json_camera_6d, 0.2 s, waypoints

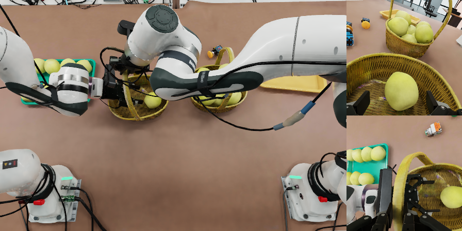R -175 -157 765, -43 13 89, 90 10 42, 20. L -141 -91 945, 89 8 44, 23 76 -61, 89. Camera 938, -1 -35 -94
{"right": {"position": [-0.175, -0.157, 0.765], "rotation": [0.029, -0.986, 0.163, 0.901, 0.097, 0.423], "gripper": 0.020}, "left": {"position": [-0.141, -0.091, 0.945], "rotation": [0.387, -0.648, -0.657, 0.233, 0.758, -0.610], "gripper": 0.089}}

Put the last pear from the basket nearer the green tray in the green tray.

{"right": {"position": [-0.172, -0.153, 0.770], "rotation": [0.020, -0.985, 0.169, 0.907, 0.089, 0.413], "gripper": 0.000}, "left": {"position": [-0.118, -0.085, 0.961], "rotation": [0.386, -0.647, -0.658, 0.232, 0.758, -0.609], "gripper": 0.089}}
